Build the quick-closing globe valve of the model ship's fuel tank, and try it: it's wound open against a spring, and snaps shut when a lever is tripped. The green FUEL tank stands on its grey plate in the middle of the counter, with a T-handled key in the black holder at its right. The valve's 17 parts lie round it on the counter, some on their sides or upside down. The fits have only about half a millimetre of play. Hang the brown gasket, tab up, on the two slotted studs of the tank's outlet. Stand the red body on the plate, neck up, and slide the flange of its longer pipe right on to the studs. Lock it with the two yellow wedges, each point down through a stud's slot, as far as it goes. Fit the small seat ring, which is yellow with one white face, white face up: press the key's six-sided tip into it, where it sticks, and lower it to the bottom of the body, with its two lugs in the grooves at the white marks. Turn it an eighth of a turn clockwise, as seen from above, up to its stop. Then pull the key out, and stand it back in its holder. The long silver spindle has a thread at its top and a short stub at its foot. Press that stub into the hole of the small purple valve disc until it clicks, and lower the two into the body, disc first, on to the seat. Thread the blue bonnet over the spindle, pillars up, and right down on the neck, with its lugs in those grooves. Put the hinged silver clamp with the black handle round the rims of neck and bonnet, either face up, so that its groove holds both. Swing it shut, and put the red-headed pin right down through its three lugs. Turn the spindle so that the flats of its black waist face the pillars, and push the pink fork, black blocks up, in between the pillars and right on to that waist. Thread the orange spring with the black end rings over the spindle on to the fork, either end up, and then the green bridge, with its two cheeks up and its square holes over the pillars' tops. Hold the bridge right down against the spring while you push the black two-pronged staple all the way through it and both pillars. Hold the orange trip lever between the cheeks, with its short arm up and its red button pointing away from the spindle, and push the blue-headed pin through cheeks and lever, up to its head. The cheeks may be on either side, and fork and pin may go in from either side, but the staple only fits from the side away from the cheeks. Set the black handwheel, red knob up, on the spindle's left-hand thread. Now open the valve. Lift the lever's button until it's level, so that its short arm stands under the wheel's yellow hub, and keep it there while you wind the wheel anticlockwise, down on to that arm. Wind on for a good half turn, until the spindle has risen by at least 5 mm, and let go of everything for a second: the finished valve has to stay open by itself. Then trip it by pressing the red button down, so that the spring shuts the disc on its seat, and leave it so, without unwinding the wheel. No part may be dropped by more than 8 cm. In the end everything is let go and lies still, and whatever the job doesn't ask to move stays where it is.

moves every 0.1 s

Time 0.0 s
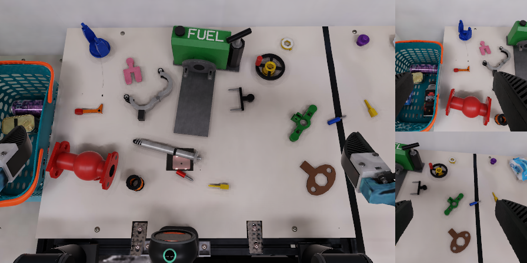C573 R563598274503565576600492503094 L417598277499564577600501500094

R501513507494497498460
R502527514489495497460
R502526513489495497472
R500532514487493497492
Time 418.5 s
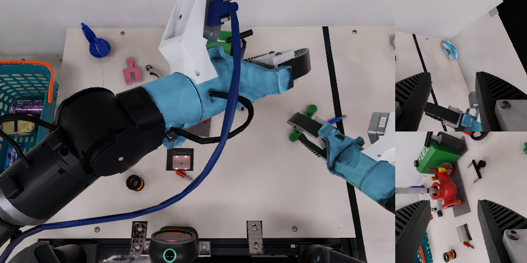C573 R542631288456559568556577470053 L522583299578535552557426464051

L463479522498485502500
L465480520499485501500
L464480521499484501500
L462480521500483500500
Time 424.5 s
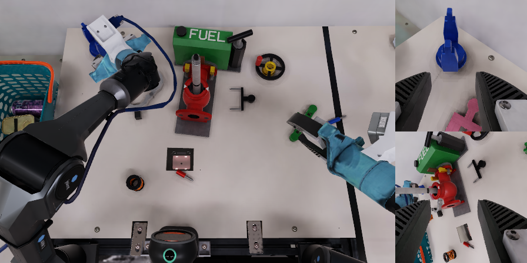C573 R542631288456559568556577470053 L436662352450562560576498564051

L496503499
L497501499
L498500500
L498499500
L498499500
L498499500
L498499500
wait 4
L494504504
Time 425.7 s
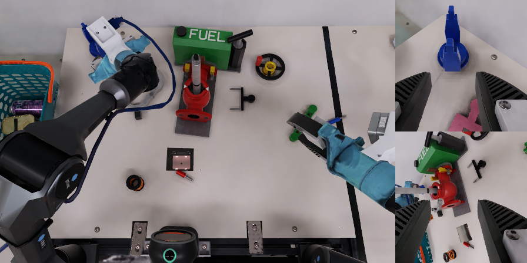C573 R542631288456559568556577470053 L435663352450562560576499564051

L489510509
L487514513500499501500
L488514514
L494508511
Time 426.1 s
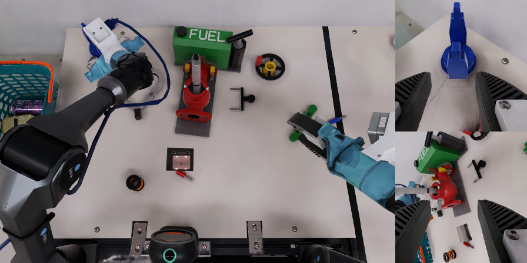C573 R542631288456559568556577470053 L429667355448562558576503565051

L497504511
L498503511
L498503510
L500502508
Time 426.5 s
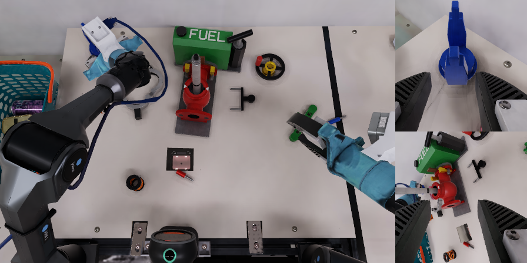C573 R542631288456559568556577470053 L428669357448562559576503565051

L500501508
L499501508
L499502509
L499503508
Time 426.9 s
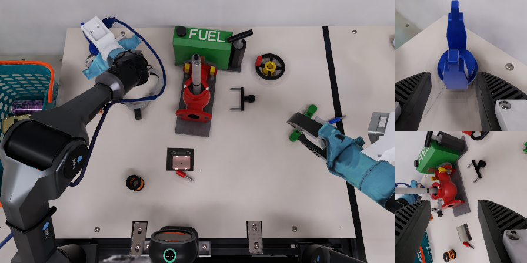C573 R542631288456559568556577470053 L427671358448562558576502565051

L500501507
L502499505
L503498504
L503497504
L503497504
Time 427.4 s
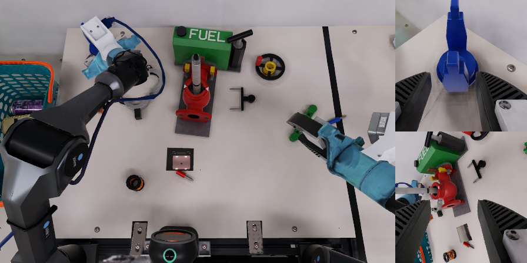C573 R542631288456559568556577470053 L426671359448562559576502565051

L503498504
L502498503
L501499501
hold
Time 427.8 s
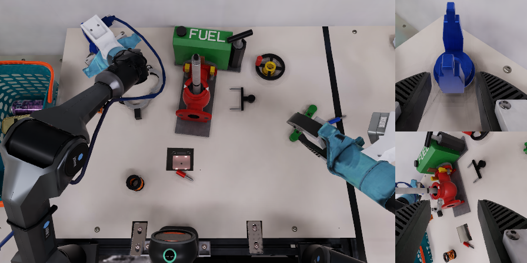C573 R542631288456559568556577470053 L427671360449562559576501565051

hold
hold
L500500500500500500460
L500500500500500500460
L500500500500500500461
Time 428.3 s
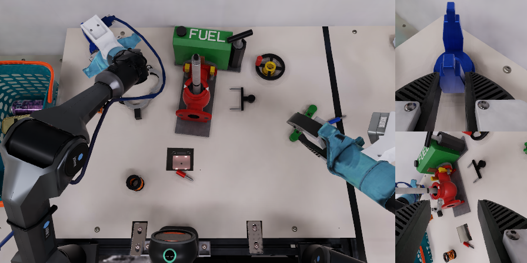C573 R542631288456559568556577470053 L427671360449562559576501565026

L500500500500500500474
L500500500500500500474
L500500500500500500474
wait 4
L500490500
L500481499
L507465499501502499490
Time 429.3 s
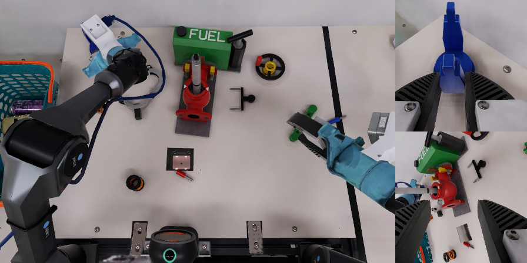C573 R542631288456559568556577470053 L427670359449563559576501564026

L513451499502504498490
L523436499505507497490
L533428497507510496490
L541427493508513495490
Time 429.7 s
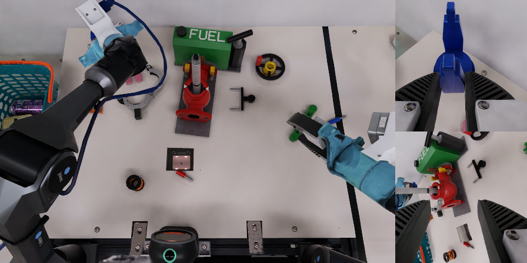C573 R542631288456559568556577470053 L434654360457562565581496558026

L543428490509515495490
L543430487509516494490
L542431485509516494490
L543435481509517495490
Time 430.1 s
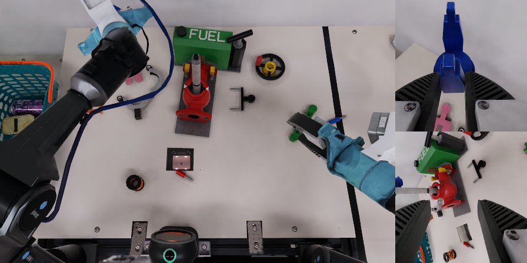C573 R542631288456559568556577470053 L446634356471559576588486545026

L544437477508518496490
L546439472507519497490
L548442469506519498490
L545453468505518500490
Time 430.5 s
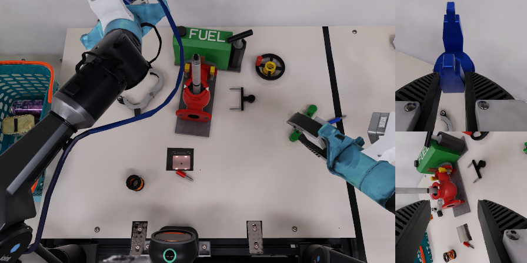C573 R542631288456559568556577470053 L460618348487555583594482527026

L541461469503516501490
L535467470502514502490
L523475478501509502490
L523479476500509503490
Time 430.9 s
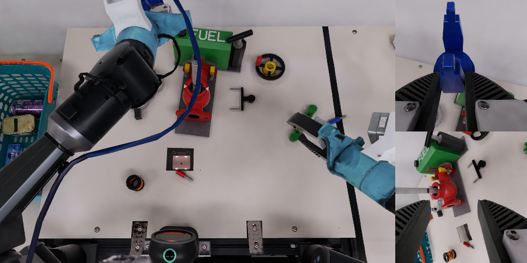C573 R542631288456559568556577470053 L471611340497555584598484514026

L526481472499510504490
L531482467499512505490
L525483474500510503490
L524484473499510504490
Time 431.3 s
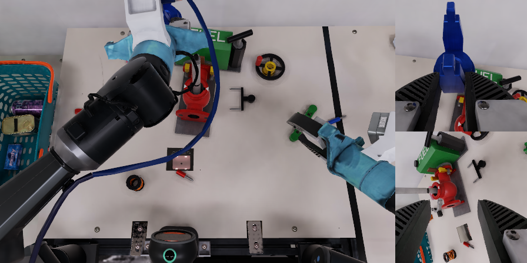C573 R542631288456559568556577470053 L480610332502558582600491504026

L523485471498511505490
L524486469498511505490
L521487473499510504490
L517488477500508503490
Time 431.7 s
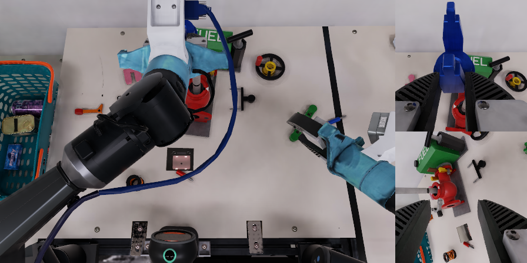C573 R542631288456559568556577470053 L487610324506561579600498494026

L513488480500507502490
L511488482500507501490
L510488484500506501490
L508488487501505500490
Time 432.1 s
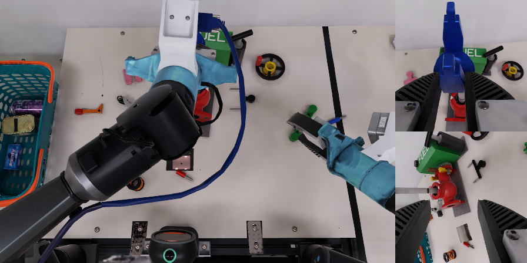C573 R542631288456559568556577470053 L490610319508563577599502489026

L506488489501504500490
L505491492501504499490
L503494493501503499490
L503496494501503498490
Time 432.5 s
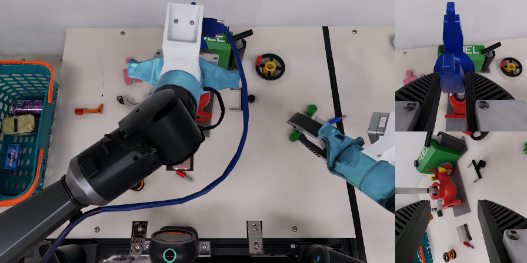C573 R542631288456559568556577470053 L491611318508564577599503487026

L504498494501503498490
L505495496502503498490
L505494496502502498490
L504495497502502499490
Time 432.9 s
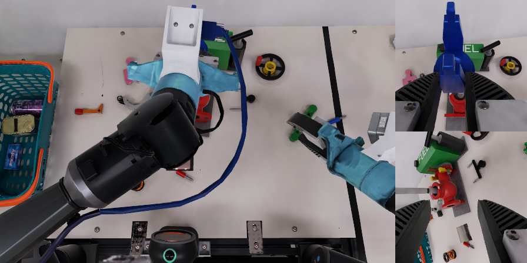C573 R542631288456559568556577470053 L491611317509564577599502486026

L504494497
L503494497
L503494497
L503495498
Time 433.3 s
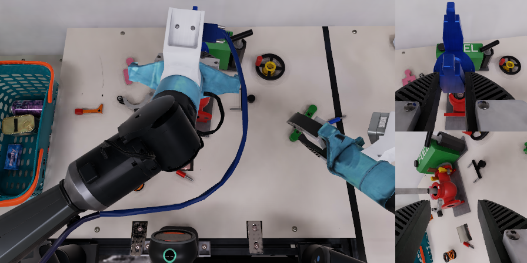C573 R542631288456559568556577470053 L492611316510563577599503485026

L502495499
L501495500
L501495501
L500496501
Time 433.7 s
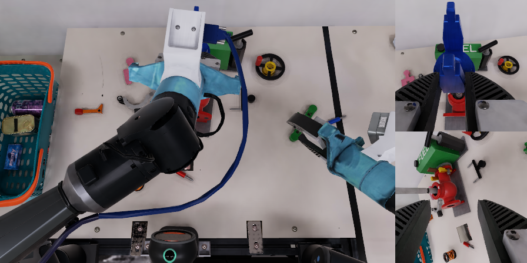C573 R542631288456559568556577470053 L492610316511563577599502485026

L500497501
L500498501
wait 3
L500498501500500499490
L501496501
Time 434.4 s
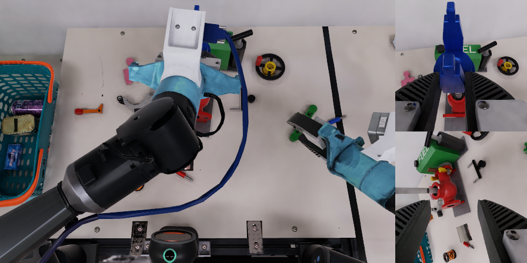C573 R542631288456559568556577470053 L492610316511562577599502484026

L501496501
L501497501
hold
L499502500
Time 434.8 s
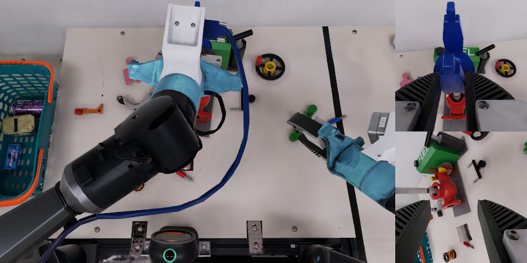C573 R542631288456559568556577470053 L493608316512562578599501484026

L499503500
L499503500
L499503500
L500503500
L500502500
L500502499
L500502499
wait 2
L499503500
L499504500
L499505500
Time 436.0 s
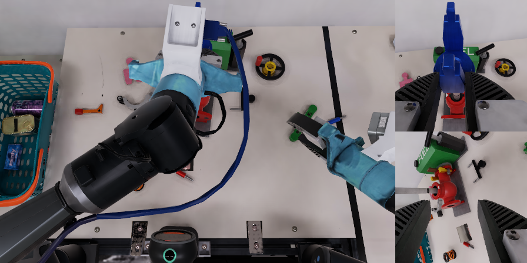C573 R542631288456559568556577470053 L493608316512562578599501484026

L499506500
L499506500
L500505501
L501504501501500498490
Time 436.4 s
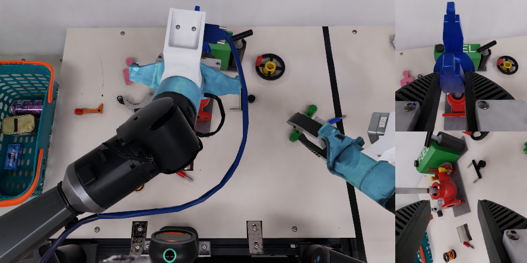C573 R542631288456559568556577470053 L492611316511563577599502484026

L501504501
L501503501
L500501502
L500499502
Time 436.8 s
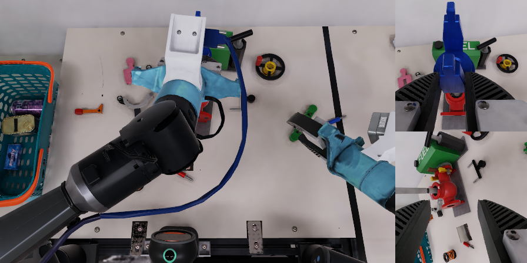C573 R542631288456559568556577470053 L493613316512563576599501484026

L500499502
L499500502
L500501501
L499503501
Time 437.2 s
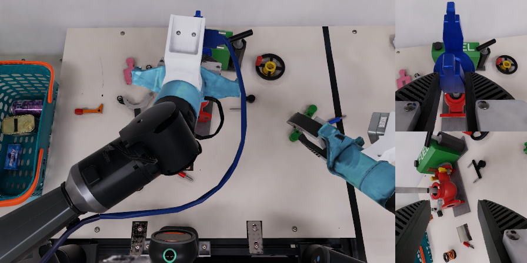C573 R542631288456559568556577470053 L493613316512563577599500484026

L499504501
L499506500
L499508500
L499511500
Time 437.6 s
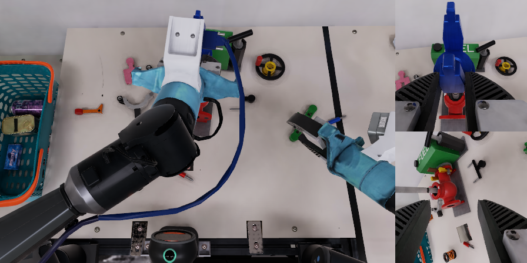C573 R542631288456559568556577470053 L493613316513561578599499484026

L499514500
L499516499
L500512500
L502508502
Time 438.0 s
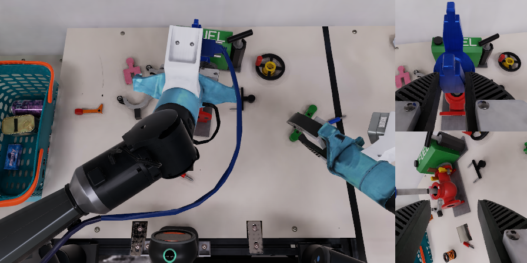C573 R542631288456559568556577470053 L492618316512563577599500485026

L502507502
L501506502
L501504502
L501501502
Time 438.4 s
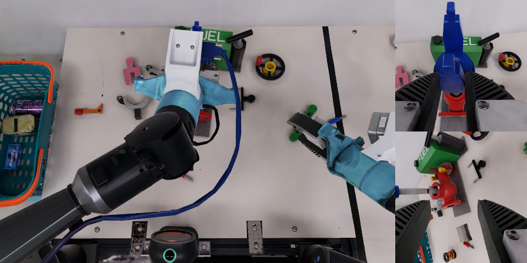C573 R542631288456559568556577470053 L492620316512563577599500485026

hold
hold
hold
hold
hold
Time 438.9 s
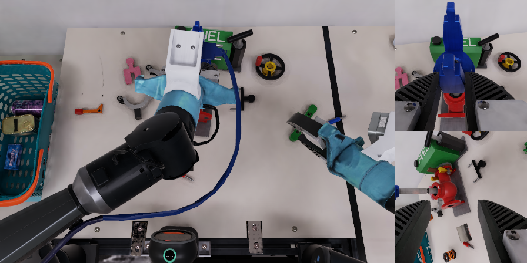C573 R542631288456559568556577470053 L493620316513562578599500484026

hold
hold
hold
L500512500
L500523500
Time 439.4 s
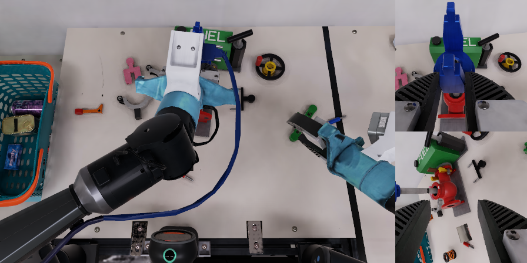C573 R542631288456559568556577470053 L493621316513562578599500484026

L500532500499500501490
L500532500
L501523500
L500520500
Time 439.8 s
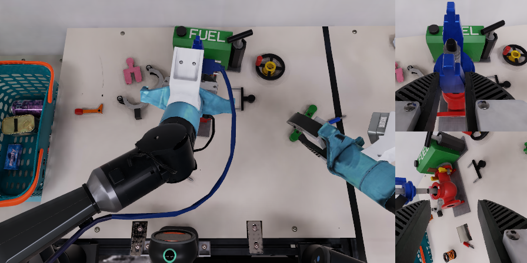C573 R542631288456559568556577470053 L492631316512562577599501484026

L500517500
L500517500
L499515500
L499511500
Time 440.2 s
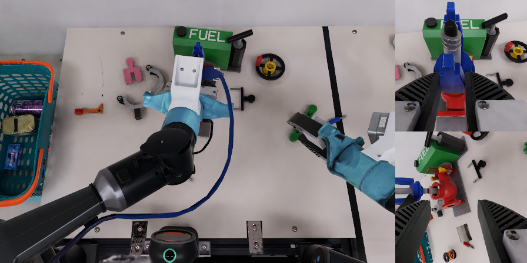C573 R542631288456559568556577470053 L493636316513562577599500483026

L499509500
L498508500
L498509500
L498510500
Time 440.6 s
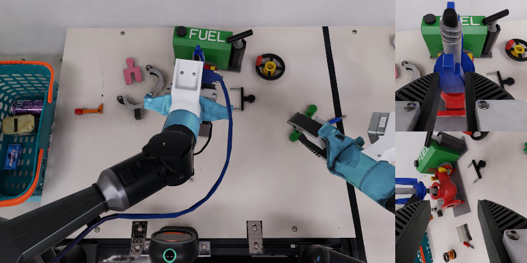C573 R542631288456559568556577470053 L493638316513562578599500483026

L498509500
L498506500
L498503500
L498501500
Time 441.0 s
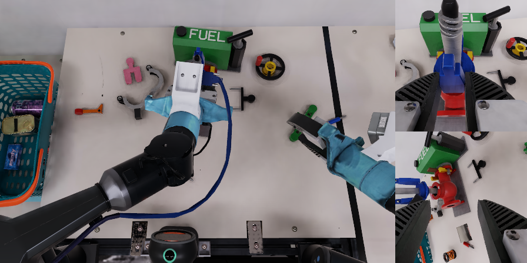C573 R542631288456559568556577470053 L493640316513562577599500483026

L498501500
L498501500
L498501500
L498501500
L498501500
hold
L498500500
L497499501
L497500501
L498499501
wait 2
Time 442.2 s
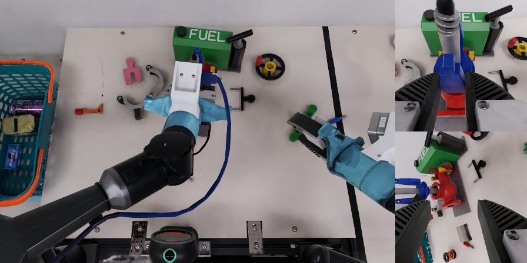C573 R542631288456559568556577470053 L492640316512562577599500484026

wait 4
L500500499
L501502499
L501503499
L501504499
L501506499
L501507499
L501510499
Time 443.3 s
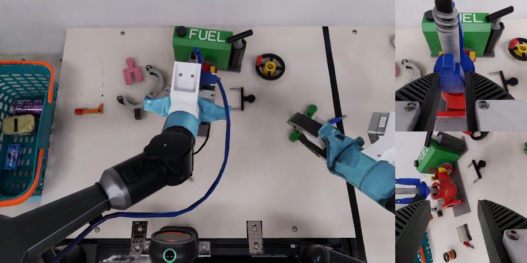C573 R542631288456559568556577470053 L492641317512561578599500484026

L501512499
L501513499
L501514499
L501514499
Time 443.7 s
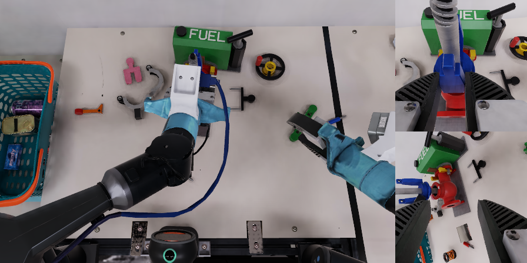C573 R542631288456559568556577470053 L492643317512561578599500485026

L501513499
L501510499
L501507499
L501505500
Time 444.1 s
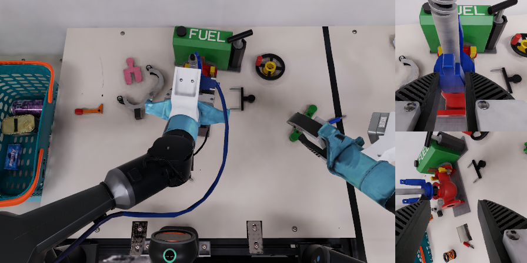C573 R542631288456559568556577470053 L492645317512562578599500484026

L502504500
L502503500
L501502499
hold
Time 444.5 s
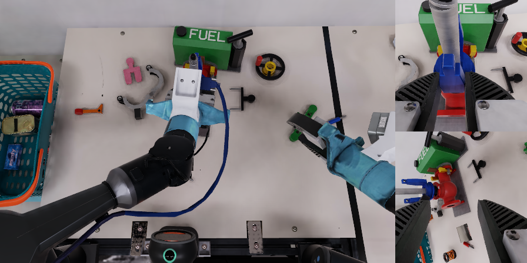C573 R542631288456559568556577470053 L492646317512562578599501484026

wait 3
L501501500
L501502500
L501504500
L501505500
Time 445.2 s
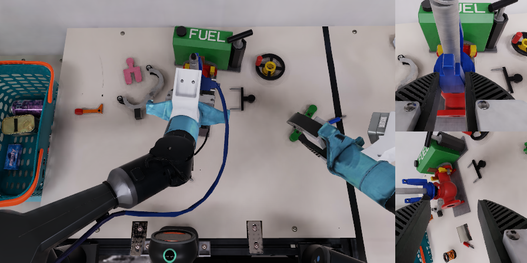C573 R542631288456559568556577470053 L492646317512562578599500484026

L500505499
L500504499
L501504499
L501504500
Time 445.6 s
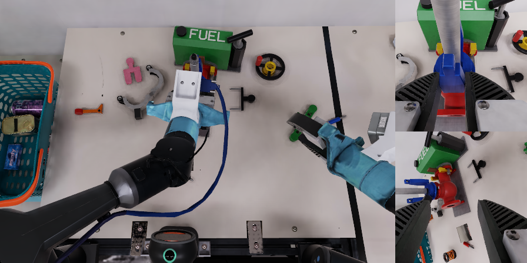C573 R542631288456559568556577470053 L492648317512562578599500484026

L501505500
L501506499
L501507499
L500508500
